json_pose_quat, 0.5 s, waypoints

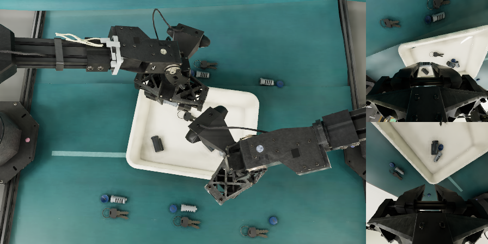R -79 -106 100, 0 -2 -100, 68 -73 2, 30. L 87 41 81, -2 4 -100, -33 -94 -3, 35. Camera -179 -3 797, 29 2 -96, 2 -100 -2
{"right": {"position": [-0.079, -0.106, 0.100], "rotation": [0.011, 0.930, 0.368, -0.002], "gripper": 0.030}, "left": {"position": [0.087, 0.041, 0.081], "rotation": [0.017, -0.986, 0.168, 0.011], "gripper": 0.035}}

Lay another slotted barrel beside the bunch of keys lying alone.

{"right": {"position": [-0.015, -0.079, 0.081], "rotation": [0.012, 0.979, 0.202, -0.002], "gripper": 0.029}, "left": {"position": [0.193, 0.121, 0.083], "rotation": [0.011, -0.998, 0.065, 0.009], "gripper": 0.029}}
